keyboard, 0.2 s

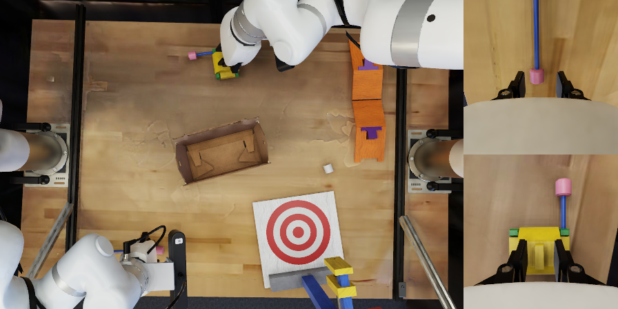R -20 777 278, -34 94 -4, -14 -1 99, 29. L -207 806 -238, 0 100 0, -4 0 100, 40. Camera 860, 0 100 3, 100 0 0

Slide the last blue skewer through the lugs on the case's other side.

R> f9 x1 L> d4 f23 s3
